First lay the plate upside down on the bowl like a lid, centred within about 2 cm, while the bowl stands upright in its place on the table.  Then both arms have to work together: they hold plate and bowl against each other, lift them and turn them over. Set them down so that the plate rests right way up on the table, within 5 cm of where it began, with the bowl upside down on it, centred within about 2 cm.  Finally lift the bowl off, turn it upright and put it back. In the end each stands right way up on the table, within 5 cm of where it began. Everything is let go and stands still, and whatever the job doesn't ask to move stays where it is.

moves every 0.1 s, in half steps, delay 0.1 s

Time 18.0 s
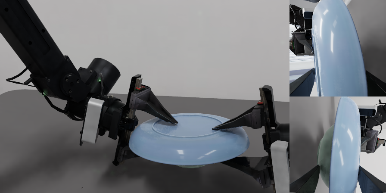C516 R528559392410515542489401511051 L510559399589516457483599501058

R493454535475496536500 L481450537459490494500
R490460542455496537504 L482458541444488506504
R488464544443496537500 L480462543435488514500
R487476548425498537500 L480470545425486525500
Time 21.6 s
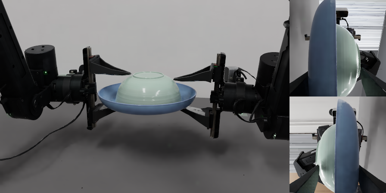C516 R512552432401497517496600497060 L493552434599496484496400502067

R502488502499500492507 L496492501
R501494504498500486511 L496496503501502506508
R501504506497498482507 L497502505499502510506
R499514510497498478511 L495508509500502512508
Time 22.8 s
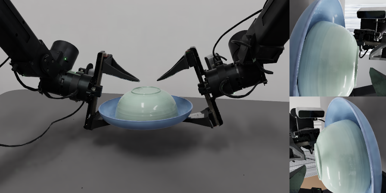C516 R509561439411543513542590491089 L494562440595527487527404496086

R503544510495498481500 L503556506501500534500
R504538512498498486500 L501552508500500530500
R503534510498498488500 L499546508500500524500
R503532508499498492500 L497534507498500514500
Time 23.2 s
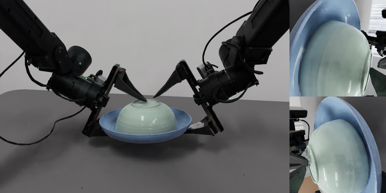C516 R509570441417554511553584490089 L496572442588546487545411493086

R505526507497498494500 L495530507497498508500
R509518505499498496500 L493522505
R514514502 L493514505
R520510501500500500500 L492506503
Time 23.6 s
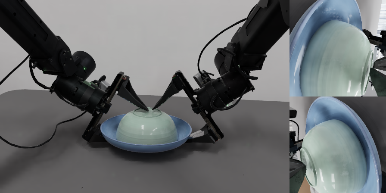C516 R509575442419558510557581490089 L495576443586550488549413493087

R526508498498500498500 L490502503
R528504496 L474498504496500503500
R528502496 L458496506497500505500
R530500496 L450496505497500507500
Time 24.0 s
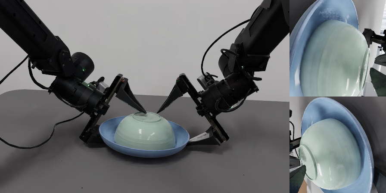C516 R514576442421560511559580489089 L491577443584553488553415492087

R527498494500500502500 L446494506497500507500
R527498494 L448492506497500505500
R527496492498498502500 L452494503496500503500
R527494492 L456492502498500502500
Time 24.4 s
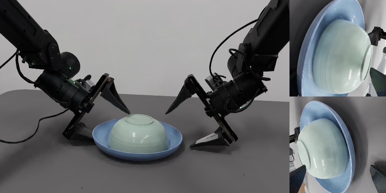C516 R518577441421561511560579490089 L482578445581557488557418492087

R523494493 L456490504498500502500
R521488493 L458484504
R519482495 L460482504496500501500
R521468489509500505500 L476472500497502507500
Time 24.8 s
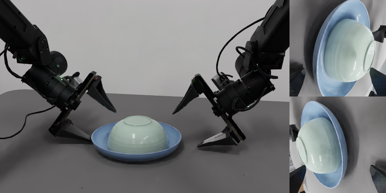C516 R521576441422561510560579490089 L475576446579560489559420491087

R523456480517500506500 L492466497500504512500
R524444474535500505500 L509464491504510524500
R524442468547498505500 L519464489505512532500
R521440463563498505480 L530468483510516541500
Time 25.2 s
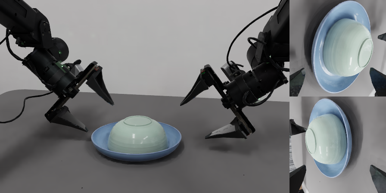C516 R525568435422558521560580503089 L476570447569572488570430482087

R518438459574496505480 L536476483513516547500
R516436455585496504469 L544484481517516550491
R515436453591496503479 L548492483520514552491
R513434452595494498468 L546494485523512549489
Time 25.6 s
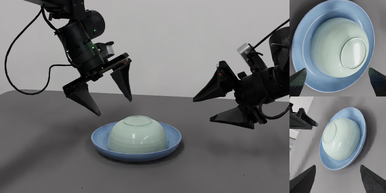C516 R527558425421542544559570540052 L486565445542591494583459462079

R513430450596494496478 L544494485525510547493
R513432450592494494488 L535494489524506541500
R511436450588496493500 L529496490523504535500
R509444454577496491500 L517500493518500524500
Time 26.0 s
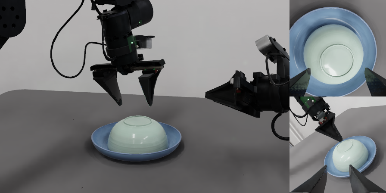C516 R529547414421512560560531573031 L496562442516598512585493448073

R510448458568496492500 L512500496513498516500
R507460467551496492500 L502502500505496509500
R506472473538498494500 L496504501499496504500
R504486483519498495500 L494506499496494501500
